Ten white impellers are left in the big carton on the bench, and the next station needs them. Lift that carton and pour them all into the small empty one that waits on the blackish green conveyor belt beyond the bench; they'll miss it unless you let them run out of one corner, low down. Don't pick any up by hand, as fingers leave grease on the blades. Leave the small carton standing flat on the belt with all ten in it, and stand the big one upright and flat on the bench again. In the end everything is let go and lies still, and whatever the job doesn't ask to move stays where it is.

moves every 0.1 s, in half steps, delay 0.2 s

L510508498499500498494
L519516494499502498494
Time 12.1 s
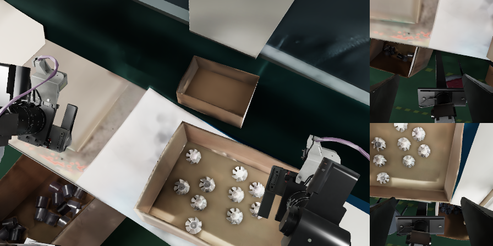C565 R554685288517586549595499468087 L425687331514589544594502466086

L540532487500504496490
L557538480501504493493
L552528475503502492495
L552530475503498492493
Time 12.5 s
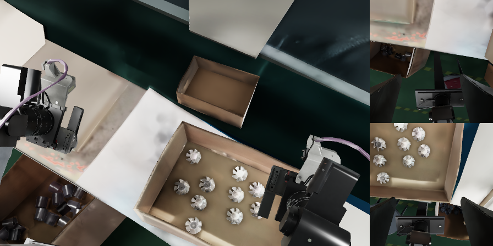C565 R554685288517586549595499468087 L431693330517589541593499463078

L558534477503498492493
L562542473500500491495
L540526481502496495500
L538526482502496495493
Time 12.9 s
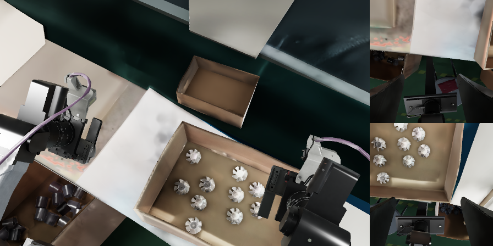C565 R554685288517586549595499468087 L442701326523589540591495460073

L547530482505496491493
L560540476503500492495
L538528482502498495500
L539528483502496495492
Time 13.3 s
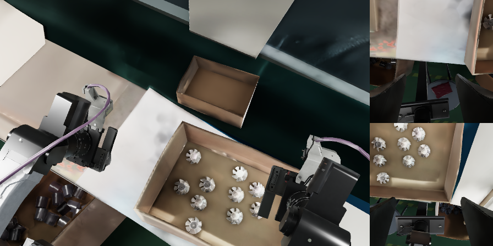C565 R554685288517586549595499468087 L451707323526588539590492458068

L546532485503496492492
L558540477500500491495
L538526482499498494500
L539526483502498495493
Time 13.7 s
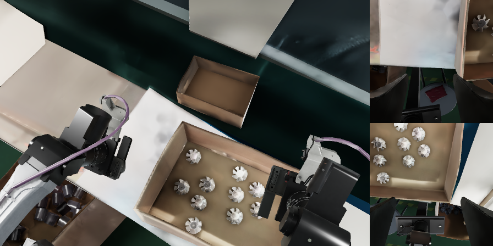C565 R554685288517586549595499468087 L459714320530587538589488457062

L545530487504498494493
L547538482500500496495
L539534483498498496500
L523524492
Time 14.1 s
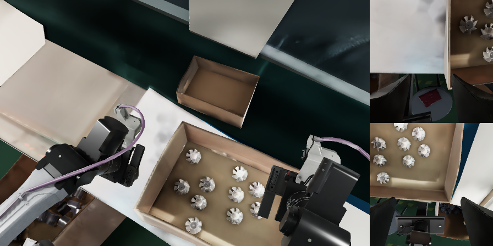C565 R554685288517586549595499468087 L466718318534586538588486455057

L519522494500496500493
L520520496502498499493
L521522493502498499495
L515522495
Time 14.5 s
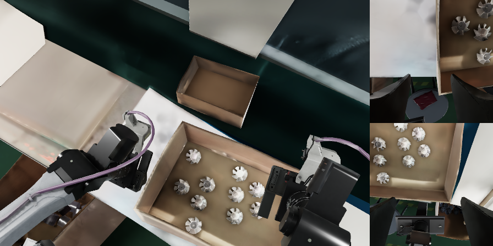C565 R554685288517586549595499468087 L471721317535586538588484455052

L514518496500498500500
L513516499
L514516496
L514516496
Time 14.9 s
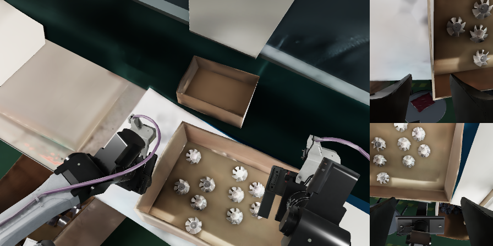C565 R554685288517586549595499468087 L473724316536585537588483455052

L510514498
L504510500
L501508502
L501506502
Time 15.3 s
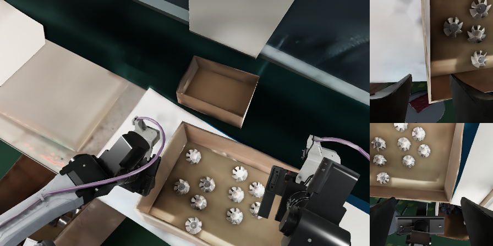C565 R554685288517586549595499468087 L475725315536586537588482455052

L501506502
L501506502
L500504500
hold
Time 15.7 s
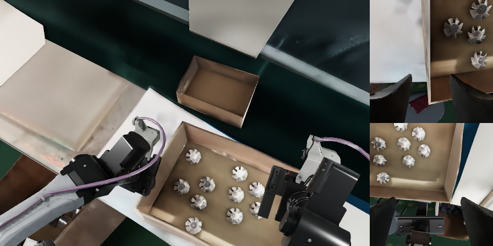C565 R554685288517586549595499468087 L475726315536585538588483455052

hold
hold
hold
L503512501
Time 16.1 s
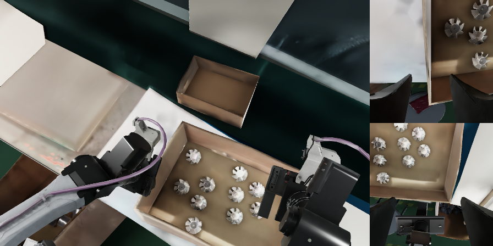C565 R554685288517586549595499468087 L475726315535585538588483456052

L503522503
L506550504
L510570502
L504556498
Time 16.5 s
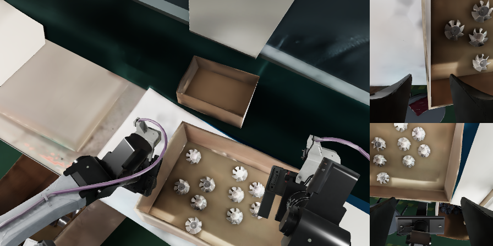C565 R554685288517586549595499468087 L476729316536584539588483455052

L502556495
L509554500
L507558497
L501558493
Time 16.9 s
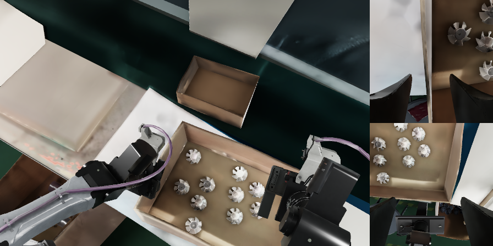C565 R554685288517586549595499468087 L478740317537584539588483455052

L502538495498498501488
L501524497500498500488
L501510497500500500460
L500502500500500500460
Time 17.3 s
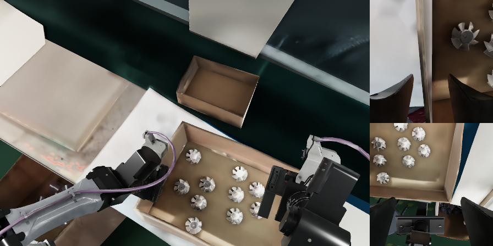C565 R554685288517586549595499468087 L479748316536585538588483456042

L500500500500500500473
L500500500500500500495
L500500500499500498495
L500500500499500498495
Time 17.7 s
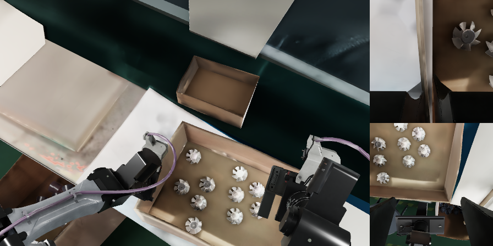C565 R554685288517586549595499468087 L479748316535585539588484456006

L500494500
L500488500
L500468500
L501450502503500497495
L504424505507498495495
L514400512510498489495
L521396519515500485495
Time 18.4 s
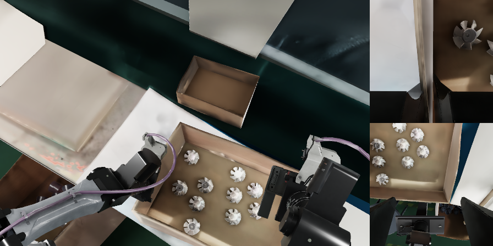C565 R554685288517586549595499468087 L476747314532588536589486457006

L527402523518500481495
L532414523515500480495
L535422520513502479495
L538426516512502477495
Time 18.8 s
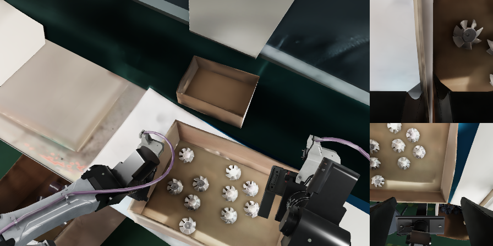C565 R554685288517586549595499468087 L474742315528588538590490458006

L537430515512502477495
L537430515512502477495
L537430515512502477495
L534436514510502478495
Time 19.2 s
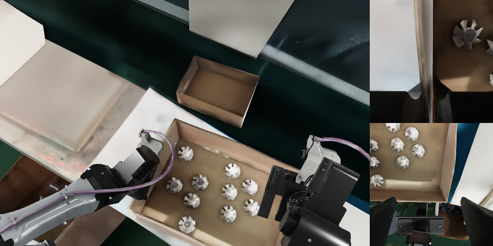C565 R554685288517586549595499468087 L474741315528588539590490458006

L525456509506502484495
L516480502500502491495
L509498496
L505504496
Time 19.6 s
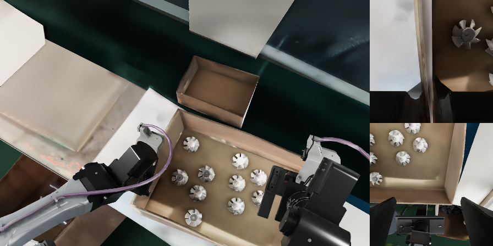C565 R554685288517586549595499468087 L478733317535583544589486456006

L504504498
L502504499
hold
hold
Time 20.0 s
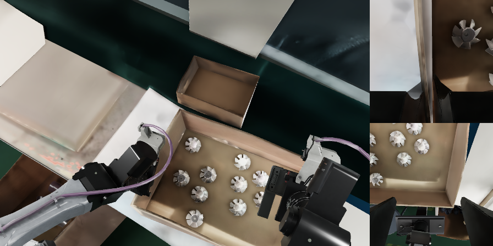C565 R554685288517586549595499468087 L478733317536583543588484456006

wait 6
L498490501
L499476503
L494438511503498507495
L492406523505496511495
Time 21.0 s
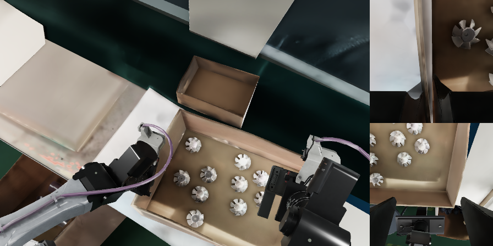C565 R554685288517586549595499468087 L478731316535584542589485456006

L484384544514492518495
L478376564521488524495
L464380579526486530495
L454388590530482535495
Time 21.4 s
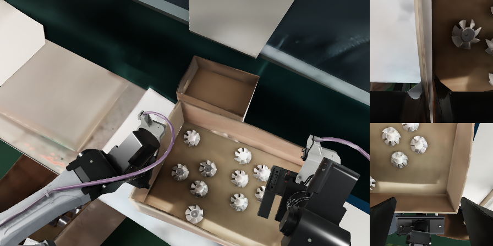C565 R554685288517586549595499468087 L478714319529585544590490458006

L443394599536480537495
L438394603540478537495
L432394606546478535495
L429394607547476534494
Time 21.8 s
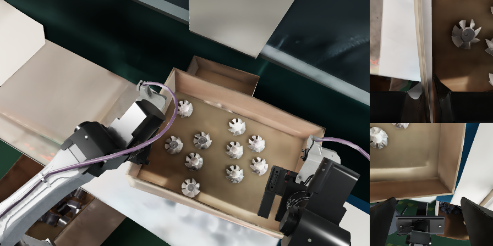C565 R554685288517586549595499468087 L475695331515582556593507464006

L423394605549476533495
L421396604552476534494
L421400600552478534494
L422402597552478534495
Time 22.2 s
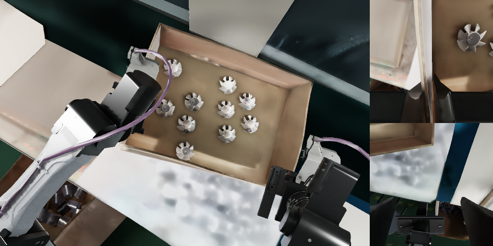C565 R554685288517586549595499468087 L468676350503564577595523478006

L420406593551480532494
L418410588549480533494
L416422582546478535494
L413440575540476537494
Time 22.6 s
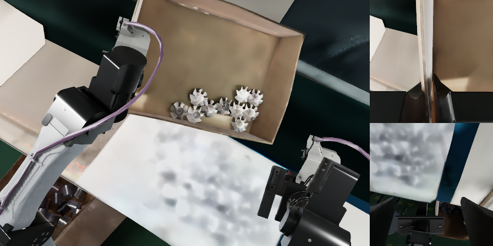C565 R554685288517586549595499468087 L464659367497536593594532491006

L410462565536476537494
L410470559533476536494
L421480528522480530494
L425494519518480527494
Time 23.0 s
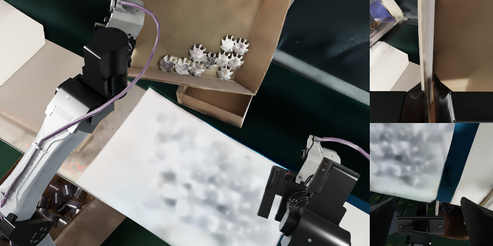C565 R554685288517586549595499468087 L459653382490513599591540504006

L434502518520482522494
L437506521522482516494
L440508508513482514494
L448510501507484512494
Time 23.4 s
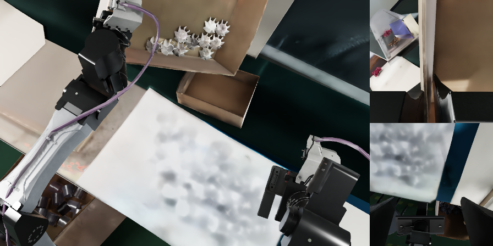C565 R554685288517586549595499468087 L452655391483496599586548516006

L457512497506488508494
L463516496507488506494
L463516496504488505494
L465514495503488503494
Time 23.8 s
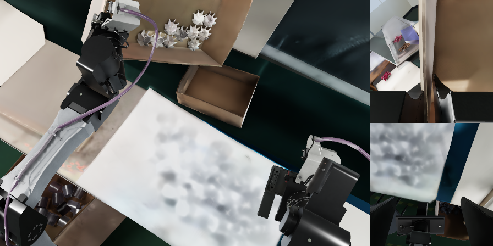C565 R554685288517586549595499468087 L450657393481490598584551521006

L466516497503490503494
L467518499503490503494
L468524501502490504494
L471522499499490503494
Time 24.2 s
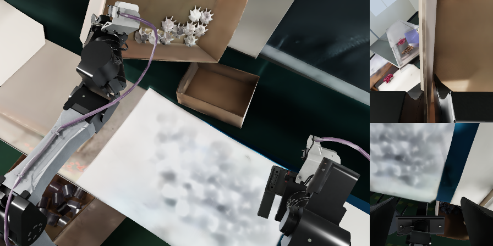C565 R554685288517586549595499468087 L449658394481486597583550524006

L475520498496490502494
L477518497496490502494
L477518497496492500494
L477518497496492500494
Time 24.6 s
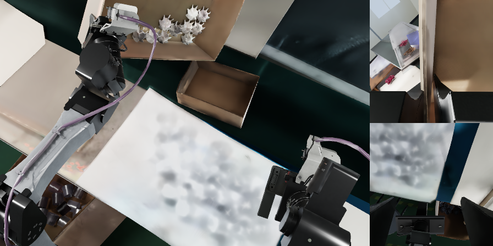C565 R554685288517586549595499468087 L448658394480485597582551525006

L479518496496492500494
L481514495497492499494
L484506494499492498494
L489498494501494497494
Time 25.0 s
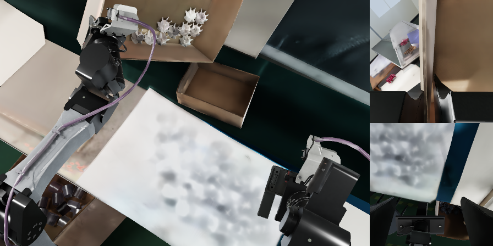C565 R554685288517586549595499468087 L447661394479487597581553524006

L491494493
L493492494
L496492495
L497492497
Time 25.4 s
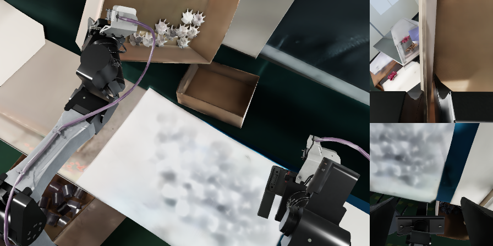C565 R554685288517586549595499468087 L446662394477487597581553526006

L498492496
L498492496
L498492496
L498494496
L498494496
L498494496
L498492496
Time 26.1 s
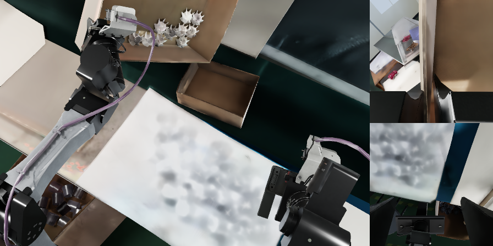C565 R554685288517586549595499468087 L446662394477487596581552526006

L498492496
L499496498
hold
hold
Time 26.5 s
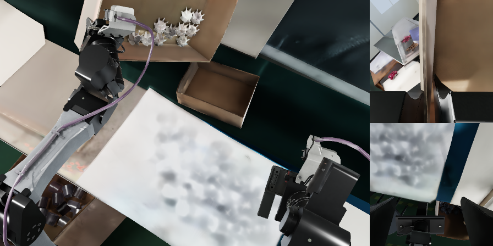C565 R554685288517586549595499468087 L445661393477487596581551527006

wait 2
L511494504500502504494
L520486507500502509494
L546476506502504519494
L569466509503504527494
L589470509504506535494
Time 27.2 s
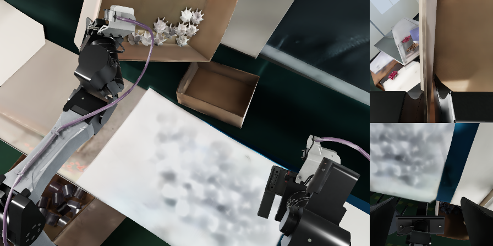C565 R554685288517586549595499468087 L446658393477485596579554528006

L602486510503508538494
L598500510499504542494
L590506511497502543494
L578500510497500538494
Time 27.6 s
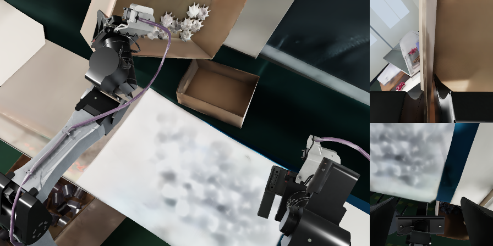C565 R554685288517586549595499468087 L457653392482478596574561528006

L571492508499500533494
L568486506502500530494
L569486503503502527494
L570492500503502527494
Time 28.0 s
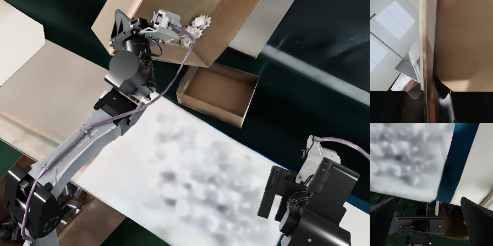C565 R554685288517586549595499468087 L466652392485476596565571528006

L574500499501504528494
L573506497501504528494
L573508497502504530494
L571510493504504529494
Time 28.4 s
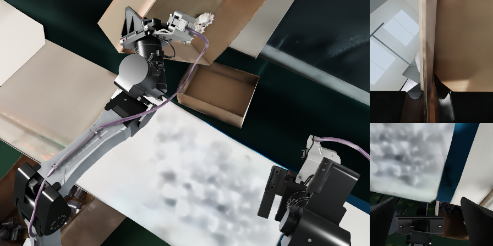C565 R554685288517586549595499468087 L474649389489471595560575530006

L571510493506504528494
L570514490506504528494
L572520491504504529494
L572530491503506532494
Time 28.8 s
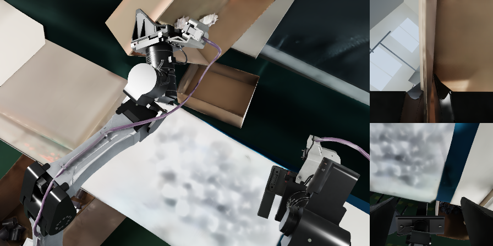C565 R554685288517586549595499468087 L479647386490466593557575533006

L575538492501506532494
L576546493500506535494
L578554495499508538494
L581560496499508538494
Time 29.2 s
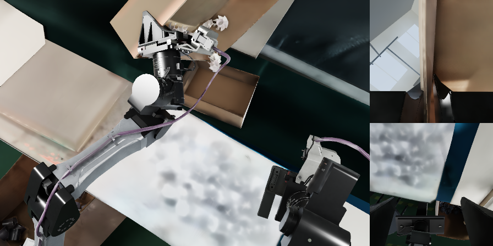C565 R554685288517586549595499468087 L483644382492460591555575538006

L581560496500510539494
L581554496501512539494
L580550494504514540494
L581548491506514539494
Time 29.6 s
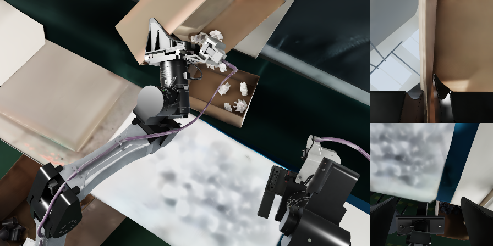C565 R554685288517586549595499468087 L486647379495457590551577539006

L583546486509516540494
L585546481509516540494
L586548478509516542494
L586548472512516543494
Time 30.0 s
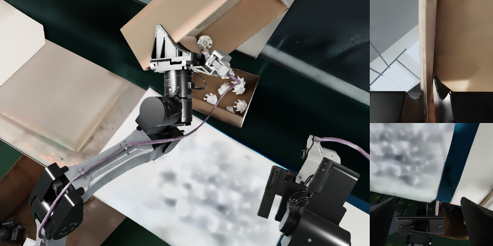C565 R554685288517586549595499468087 L490648375500452588549577542006

L584548468515516544494
L583550464515516544494
L581548461516514543494
L572540471513512540494
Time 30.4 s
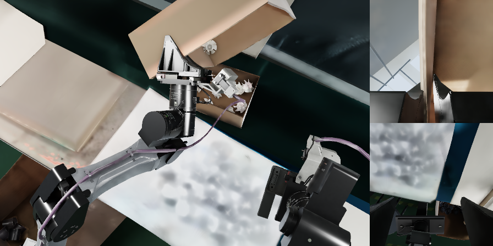C565 R554685288517586549595499468087 L495651370508446584546577545006

L567536473512510538494
L563540475511510536494
L561540474512508534494
L561538476512508534494
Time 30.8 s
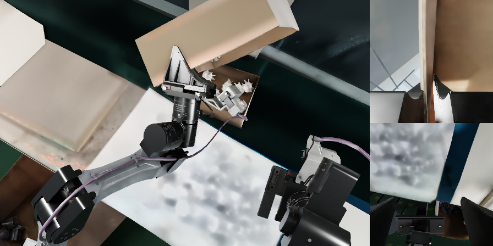C565 R554685288517586549595499468087 L498654365515442580543577548006

L558536479512508532494
L559540481510508533494
L559544481508506534494
L559544481508506534494
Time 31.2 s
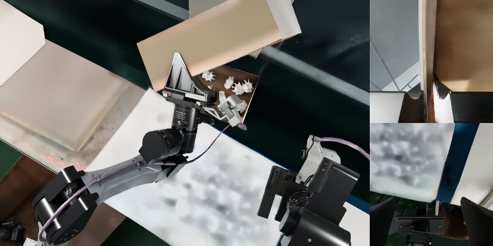C565 R554685288517586549595499468087 L499654362517439577543575550006

L556540484507506532494
L554538490506506530494
L551534491506504528494
L550534494506504528494
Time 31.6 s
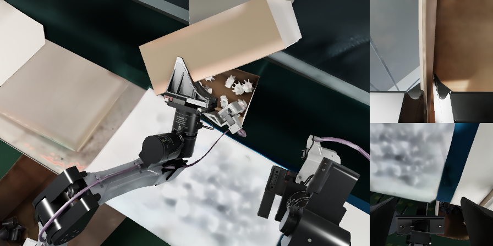C565 R554685288517586549595499468087 L500656360520438576541575551006

L550534494504502529494
L550534494504502529494
L544534496502502525494
L535532500502502519494
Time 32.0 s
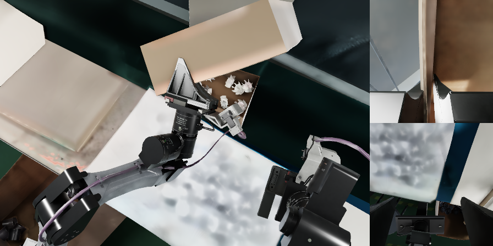C565 R554685288517586549595499468087 L502656359523437574539576552006

L519522505501500513494
L506508504
hold
L496496500
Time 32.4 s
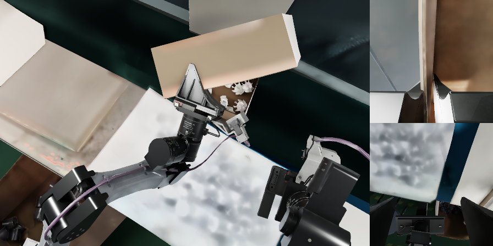C565 R554685288517586549595499468087 L507661359530439573533579552006

L494496501
L494496501
L496496500
L494496501
L494496501
L496496502
L496496500
L496496500
L486482508496498495494
L474466516493498490494
L458440525488498483494
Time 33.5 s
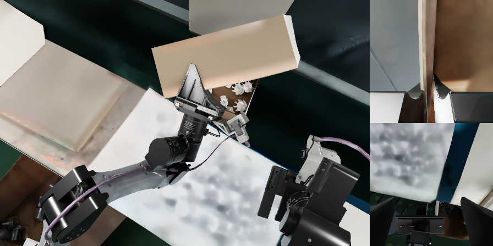C565 R554685288517586549595499468087 L508662360531441574531580551006

L433402527490496472494
L402352529490492456494
L409354511498494455494
L426378491504496459494
